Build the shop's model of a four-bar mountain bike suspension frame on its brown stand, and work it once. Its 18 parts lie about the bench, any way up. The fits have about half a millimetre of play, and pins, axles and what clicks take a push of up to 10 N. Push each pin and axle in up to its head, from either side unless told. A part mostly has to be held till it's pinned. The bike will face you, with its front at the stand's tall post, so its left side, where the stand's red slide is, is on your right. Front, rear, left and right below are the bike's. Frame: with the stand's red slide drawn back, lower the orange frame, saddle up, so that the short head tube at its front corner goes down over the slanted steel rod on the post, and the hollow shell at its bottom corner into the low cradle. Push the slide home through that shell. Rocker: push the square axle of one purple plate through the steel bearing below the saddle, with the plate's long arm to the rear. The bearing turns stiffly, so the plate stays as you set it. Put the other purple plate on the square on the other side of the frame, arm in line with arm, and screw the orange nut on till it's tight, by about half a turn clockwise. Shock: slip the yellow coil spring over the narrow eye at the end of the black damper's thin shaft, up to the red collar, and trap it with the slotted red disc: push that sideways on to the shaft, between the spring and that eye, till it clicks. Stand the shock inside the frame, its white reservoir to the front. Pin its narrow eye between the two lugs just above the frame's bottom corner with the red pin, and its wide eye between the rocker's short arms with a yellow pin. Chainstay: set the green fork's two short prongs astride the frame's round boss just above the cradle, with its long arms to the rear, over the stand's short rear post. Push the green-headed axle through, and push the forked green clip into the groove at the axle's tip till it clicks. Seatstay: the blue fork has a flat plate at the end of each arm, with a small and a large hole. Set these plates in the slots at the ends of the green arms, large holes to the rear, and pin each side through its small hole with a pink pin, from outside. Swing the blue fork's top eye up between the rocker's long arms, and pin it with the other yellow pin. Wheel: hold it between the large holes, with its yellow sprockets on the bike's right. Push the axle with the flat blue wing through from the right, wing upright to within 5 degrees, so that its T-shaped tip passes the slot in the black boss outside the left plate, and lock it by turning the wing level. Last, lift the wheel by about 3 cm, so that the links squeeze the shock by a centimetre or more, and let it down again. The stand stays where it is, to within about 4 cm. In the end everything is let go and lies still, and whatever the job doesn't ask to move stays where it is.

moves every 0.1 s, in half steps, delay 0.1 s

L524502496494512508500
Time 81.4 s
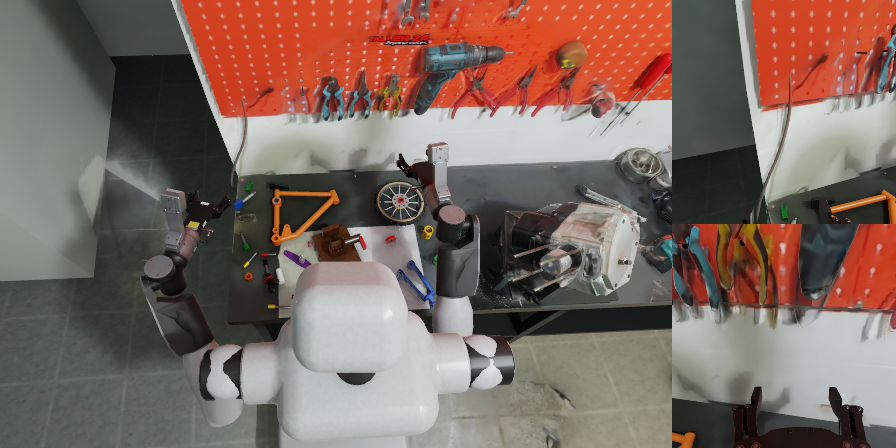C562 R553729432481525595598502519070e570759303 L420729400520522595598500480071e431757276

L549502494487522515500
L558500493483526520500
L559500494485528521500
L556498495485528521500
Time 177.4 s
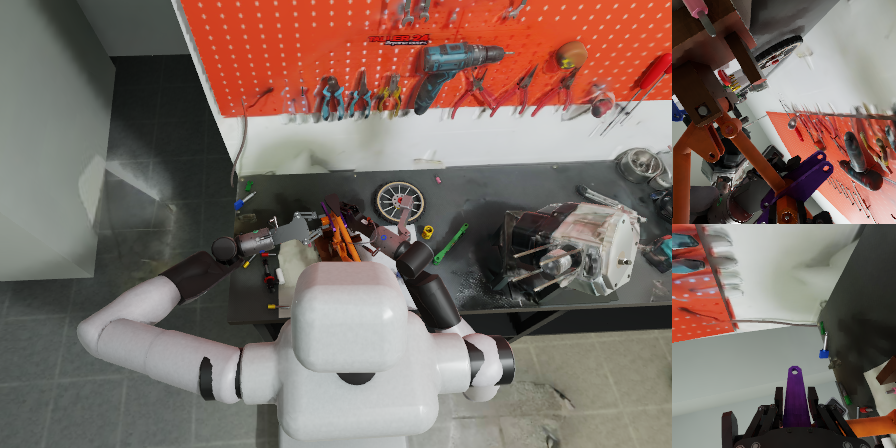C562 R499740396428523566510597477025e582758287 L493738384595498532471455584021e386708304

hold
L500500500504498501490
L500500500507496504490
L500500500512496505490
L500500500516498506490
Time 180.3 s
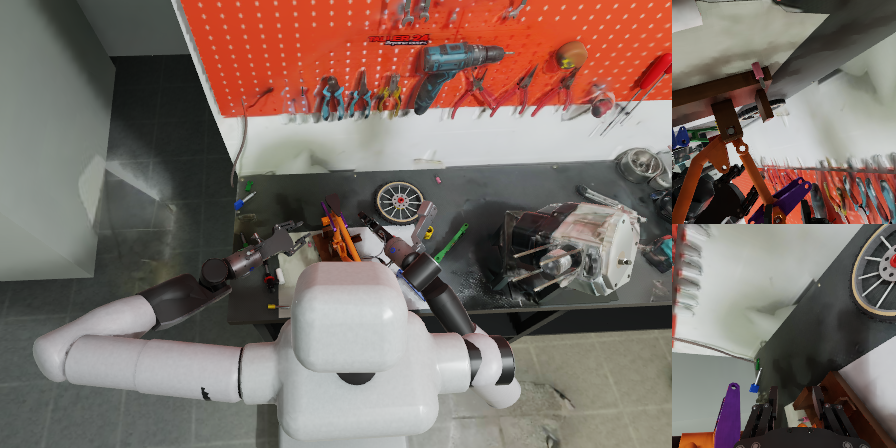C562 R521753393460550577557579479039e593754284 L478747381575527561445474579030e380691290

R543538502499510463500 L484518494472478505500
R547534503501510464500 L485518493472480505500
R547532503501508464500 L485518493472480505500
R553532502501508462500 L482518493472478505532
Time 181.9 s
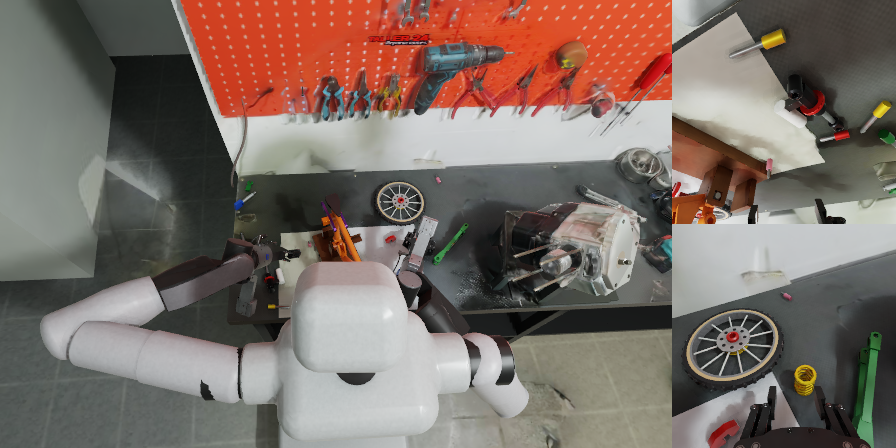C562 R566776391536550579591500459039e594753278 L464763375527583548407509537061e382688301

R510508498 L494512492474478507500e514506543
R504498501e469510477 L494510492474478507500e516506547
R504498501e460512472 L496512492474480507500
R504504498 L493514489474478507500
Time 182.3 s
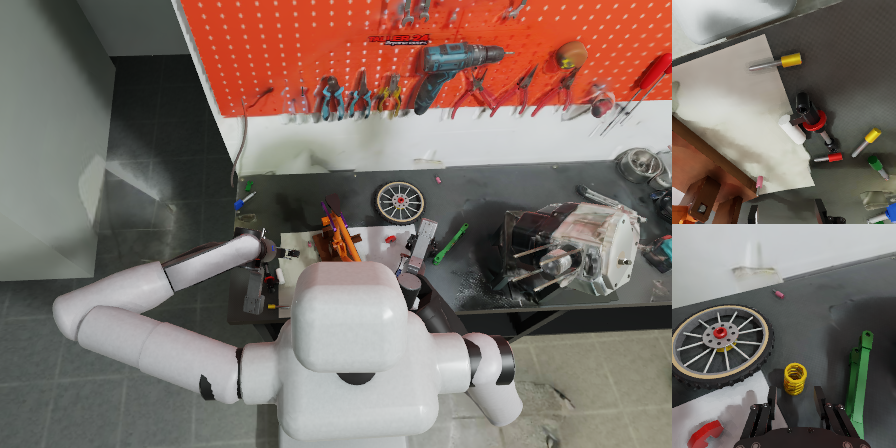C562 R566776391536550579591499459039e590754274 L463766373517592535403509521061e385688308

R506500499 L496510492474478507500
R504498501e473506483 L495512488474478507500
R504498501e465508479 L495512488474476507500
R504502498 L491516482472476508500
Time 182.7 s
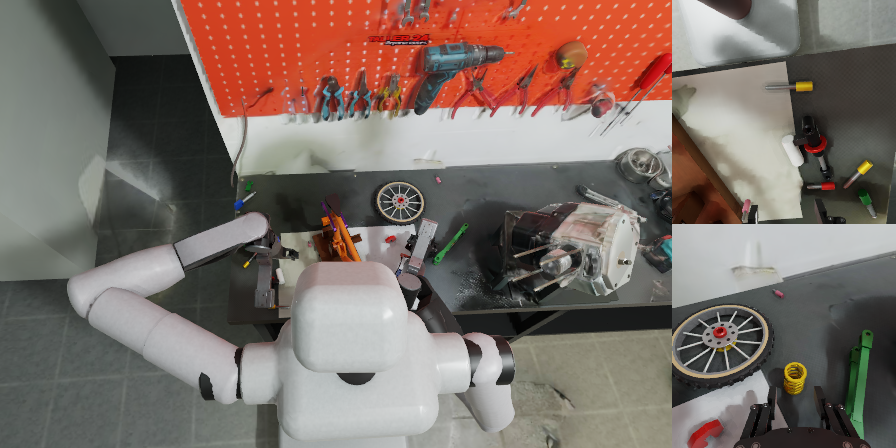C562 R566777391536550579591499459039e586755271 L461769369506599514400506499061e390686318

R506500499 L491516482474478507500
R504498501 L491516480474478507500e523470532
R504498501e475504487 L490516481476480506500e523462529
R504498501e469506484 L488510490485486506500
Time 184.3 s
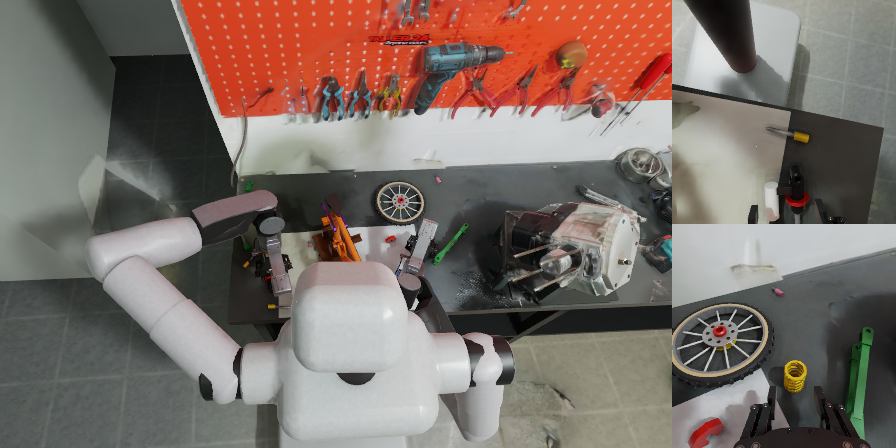C562 R566777391536550579591499458039e577757267 L456775360496598482405491472061e399675329

R506498502
R504500501
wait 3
L501516498
L500530497
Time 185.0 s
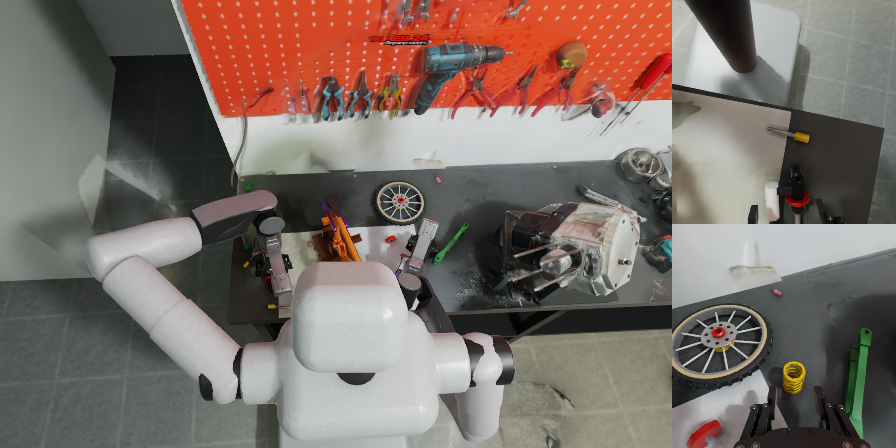C562 R567776391537550579591499458039e577757267 L457776360497598483404492472061e399676330

L498534493
L498528493e509492508
L498520496501502498500e509486508
L496514499
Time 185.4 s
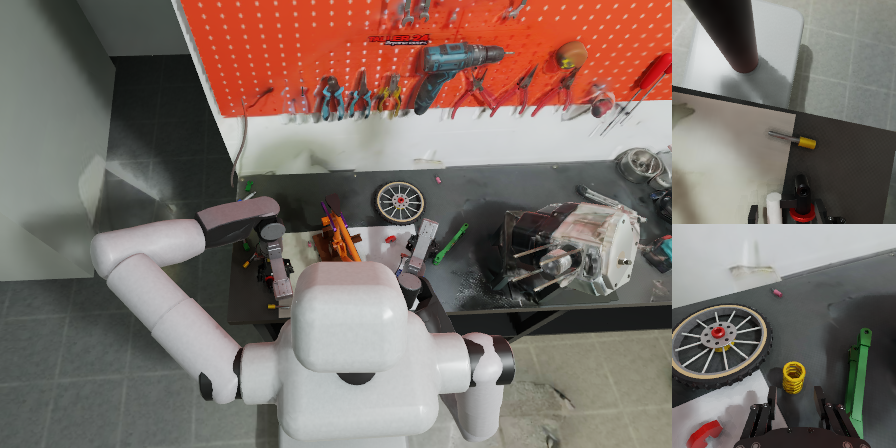C562 R567776391537550579591499458039e577757267 L456782359497598483404493472061e401676331

L497512497
L498514496
L498516496
L498514496
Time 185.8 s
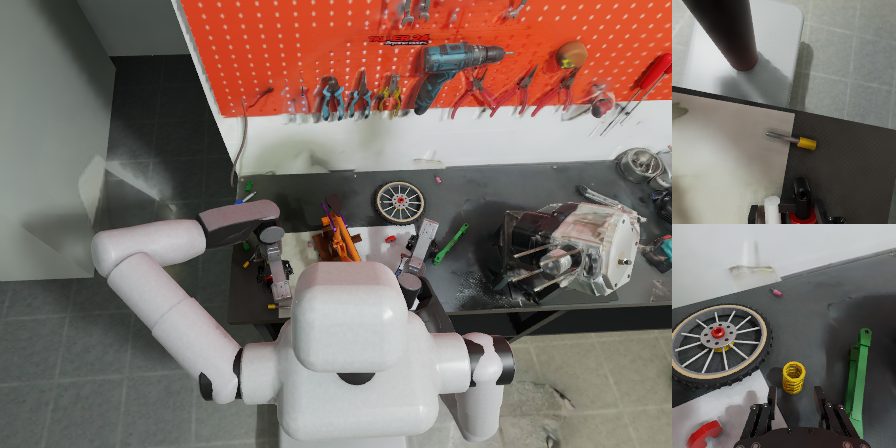C562 R567777391537550579591499458039e577757267 L456784359497599483404493472061e401676332

L500508497499500502489
L498502499499500502489
L500500500500500500479
L500500500500498500484
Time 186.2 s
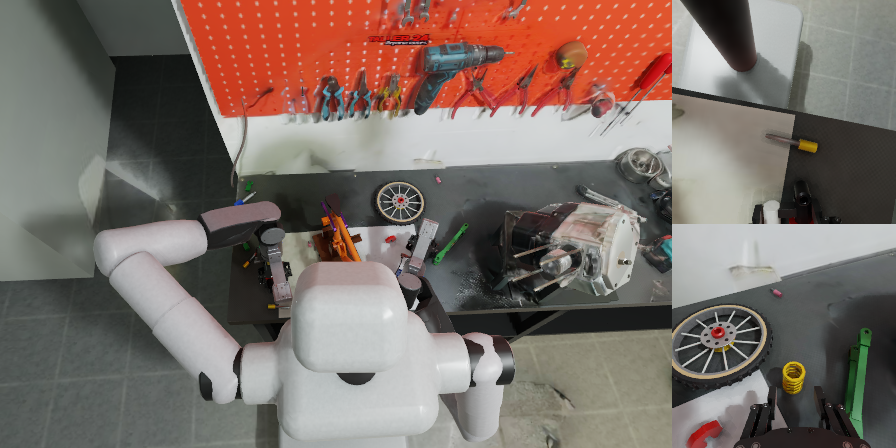C562 R567776391537550579591499458039e577757267 L456785359497598483404492472051e401677332

L500500500500500500487
L498500499500500500487
L498500499500500500487
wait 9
R507508514
R512514523
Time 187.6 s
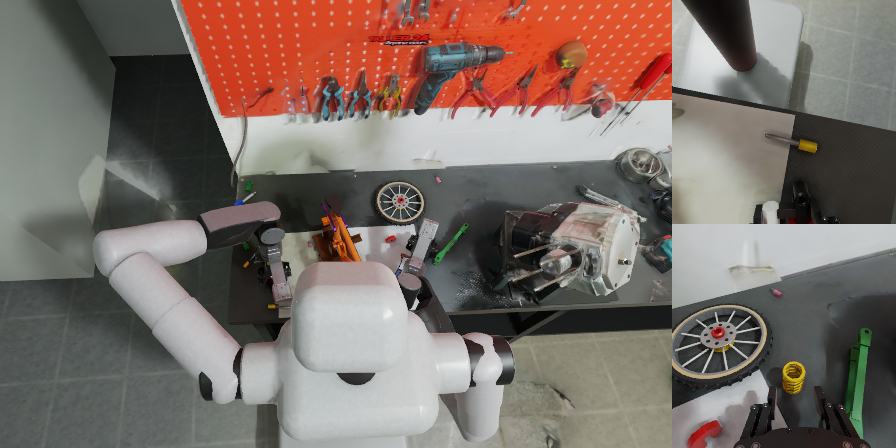C562 R567777391537550578591499458039e577757267 L456785359497598483404492472051e401677332

R514512527
R512508523
R509506518
R507504514
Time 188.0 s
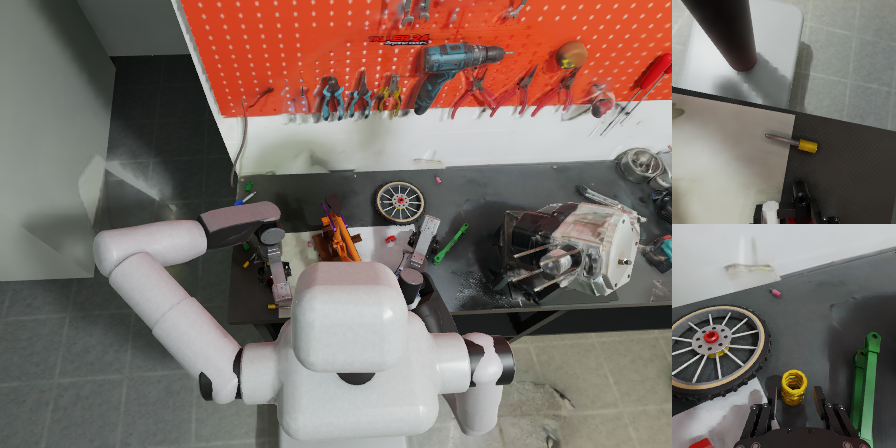C562 R569780396537550578591499458039e577758270 L456785359497598483404492472051e401677332

R505504512
R507506514
R507506514
R507504514
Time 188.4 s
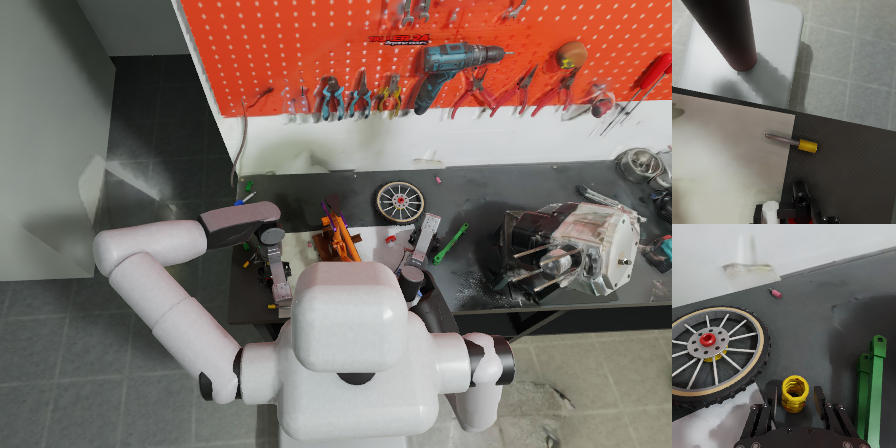C562 R570782398537550578591499458039e578758272 L456785359497598483404492472051e401677332

R504500508500500500489
R502498504500500500489
R500498503500500500479
R502500501500500500484
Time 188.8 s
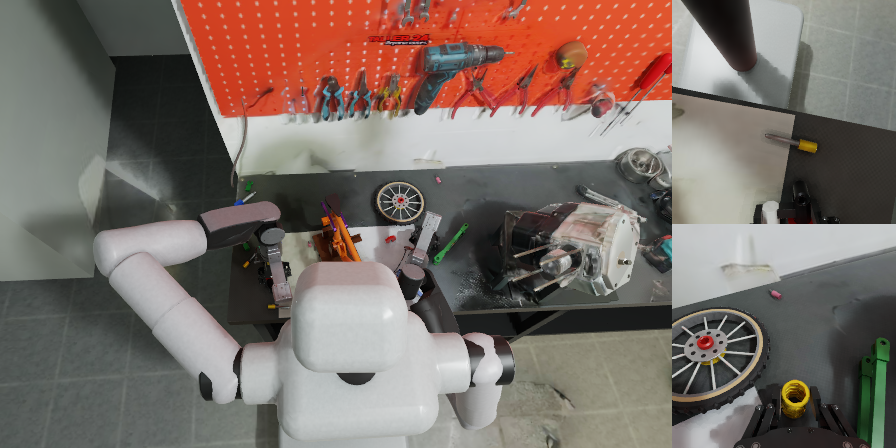C562 R571782399537550578591500458029e578758273 L456785359497598483404492472051e401677332

R502500501500500500487
R502500501500500500487
R502500501500500500487
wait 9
R499468502 L499470504
R499438502502498501490 L499440507502502501490
R490422515505492512490 L502442541511512499490
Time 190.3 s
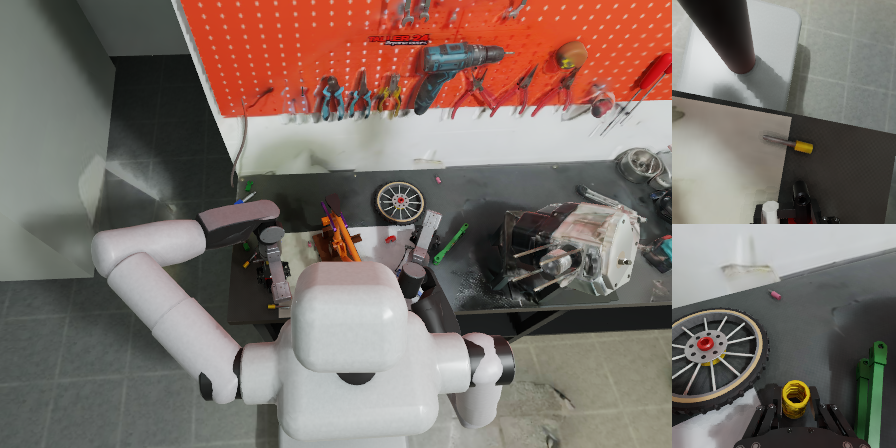C562 R571776399536551578591500459028e578758274 L456780359496598482404491473051e401675331

R482428524505488519490 L503456562514520499490
R485430527506488518490 L499466564514520499490
R482436524506488521490 L503466565516520500490
R481438523506488521490 L509464565516520500490e521472509
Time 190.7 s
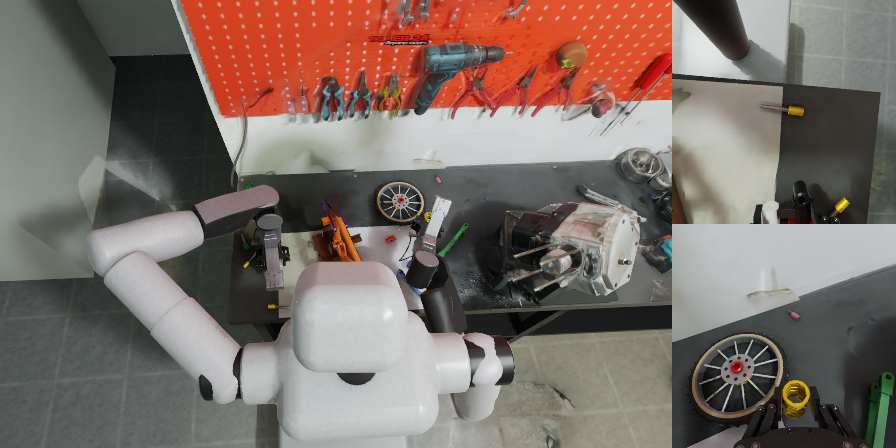C562 R567766403522553582594511467028e577759278 L455773369495599491401494485051e402671331

R482438524506488521490 L513462566516520500490e522470511
R477430528507484526490 L513452578520524501490
R472422531509482530490 L523442589521528499490
R472416534509482530490 L534432591521528499490
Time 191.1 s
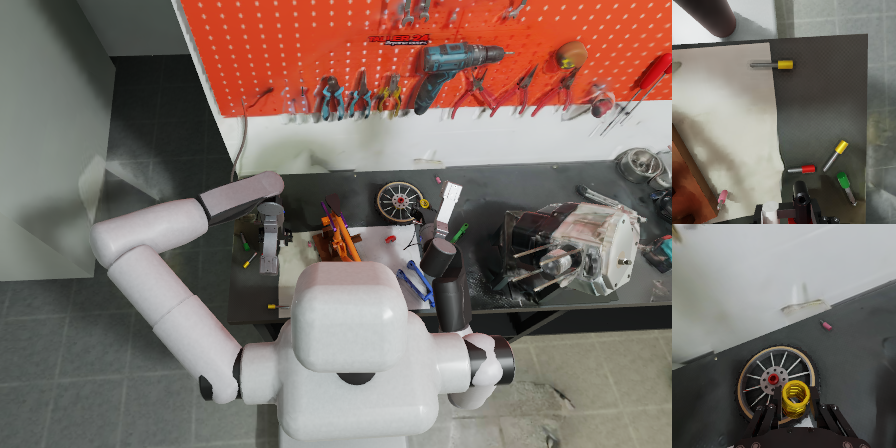C562 R561754408502554584593529479028e575760285 L458765383494600504400494502051e406667333

R470418533509480530490e500498562 L538428589523528501490
R470420533507482532490e511492561 L545424581524530502490
R477428531505482528490 L550422575522530502490
R472426531507482529490 L555422566520532504490
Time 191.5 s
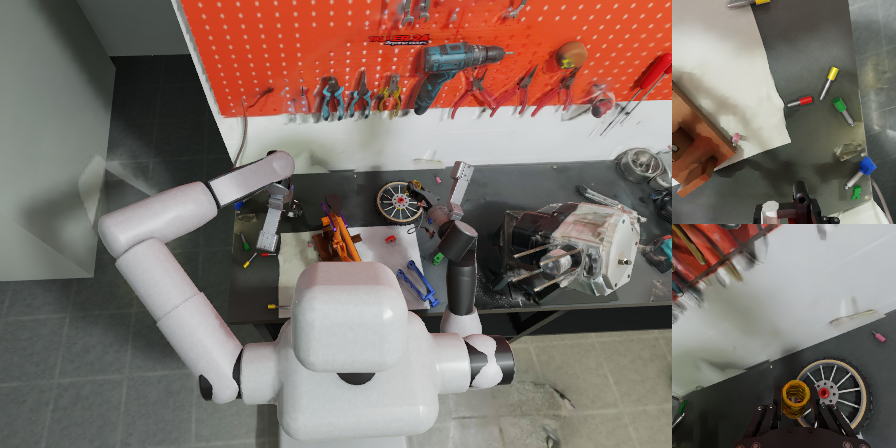C562 R553739414477548585586552495028e574759296 L465750400496598521403491523050e411663336

R469428531507482532490e518484554 L556422562522532505490
R465430530507480532490e536480548 L560424550520532504490
R473436530505482528490 L561426543519532505490
R470434527506482531490 L560430534518532507490
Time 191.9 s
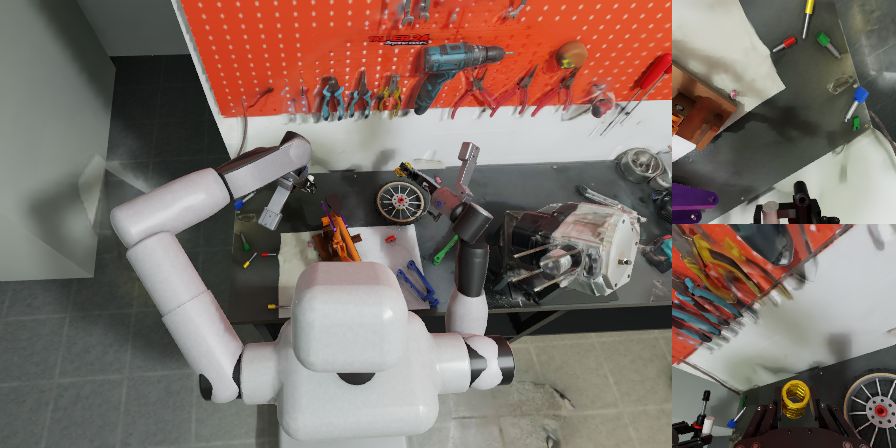C562 R546725419454536581571570509028e577756307 L476735412499593536412482544050e417660338

R466434526506480531490e532478537 L561434527518532507490
R461440522506480531490e541476529 L559444520518532507490
R464450522505482528490 L559452513516532506490e524480502
R458454517504480529490 L560464506515532507490e524476499
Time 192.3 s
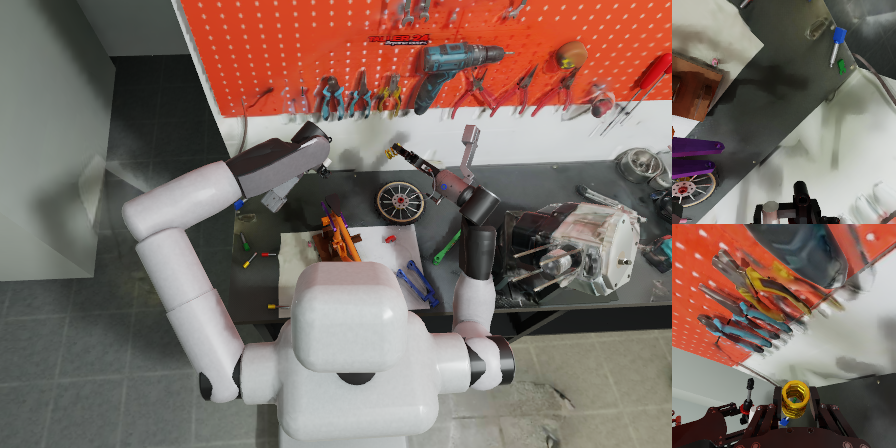C562 R537711424434518573548585522028e581752315 L489722417505587548428470562050e422659340

R454456511504480529490e506488521 L551466504518530510490
R469472506503488518490e522490508 L534482497509520505490
R492498504 L535494492507518504490
L536496494513520506490e517466488
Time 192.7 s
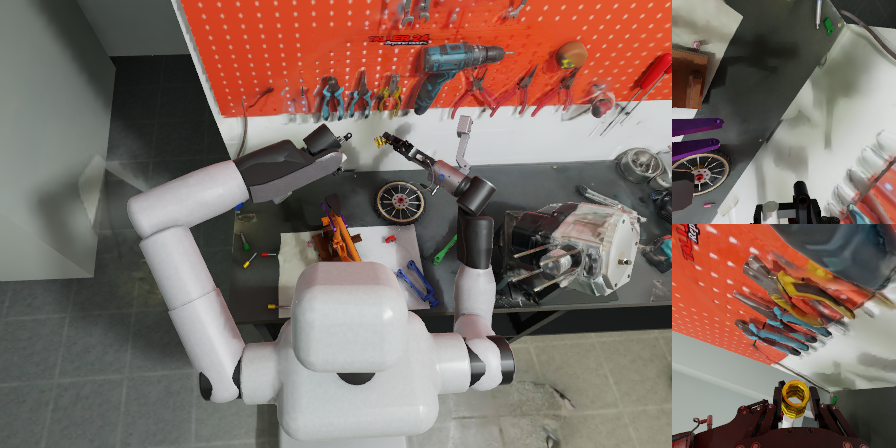C562 R531705426426506567533590528028e582750318 L496717418508583555440460569050e424656340

L540498489512520505490e520454483
Re526494493 L522496495512516507490
Re532492493 L519502495509512505490
R501504498 L516506493506510502490
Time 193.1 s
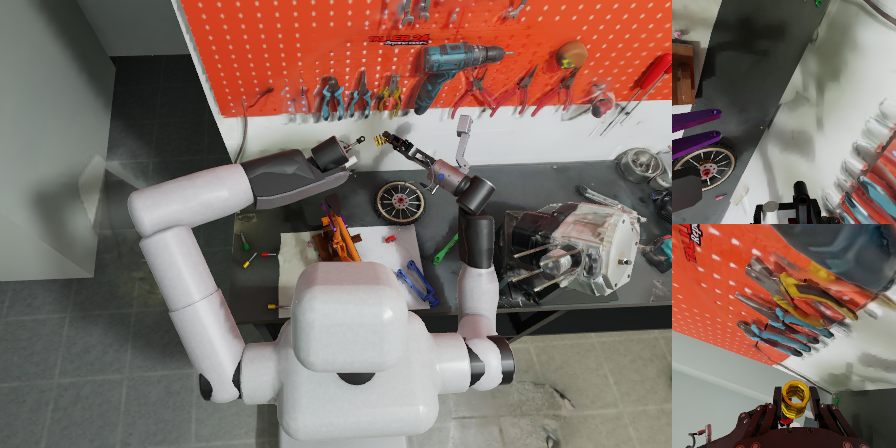C562 R531704426426506567533590528028e585749318 L502717417513578561450452572050e427651339

L515506494504508501490e516472487
L515506494504508501490e517466486
L510500498507508504490
Re517496496 L512502495506508502490
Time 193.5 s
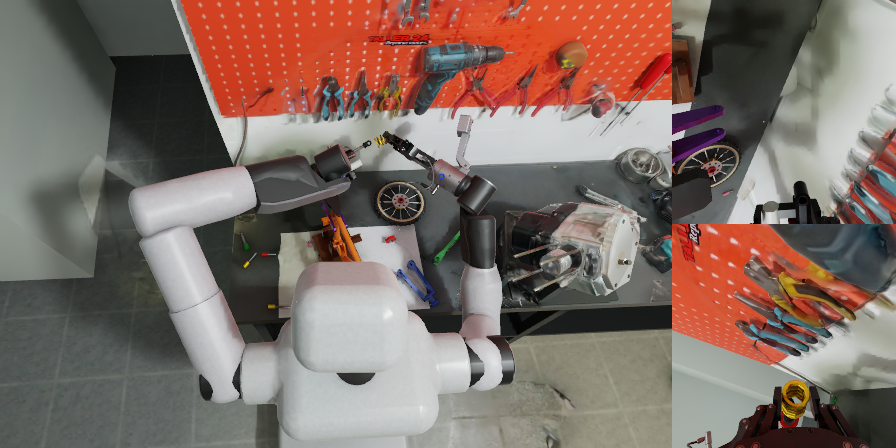C562 R531704426426506567533590528028e587749317 L506718416517576563455449573050e428648337

Re518494494 L509502495
L504500498e509488495
Le509488495
hold
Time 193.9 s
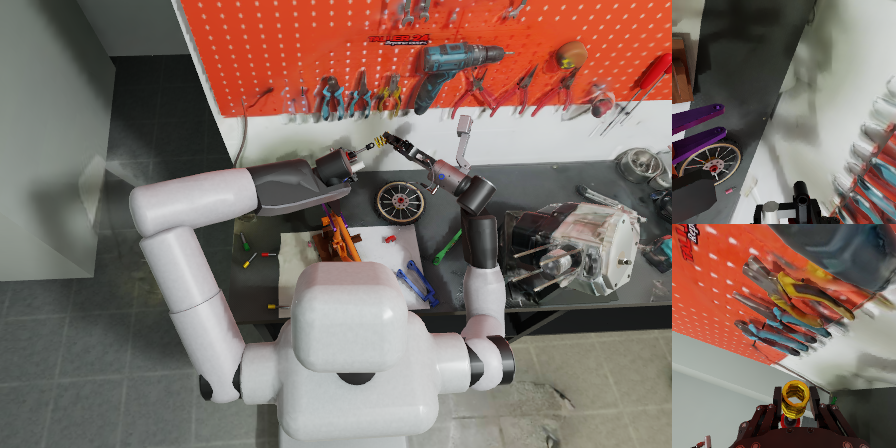C562 R531705426426507567533590528028e589748317 L507719415517575564457447573050e429647337

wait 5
R497500500
R496498499501502498490
R494498498
R494502498
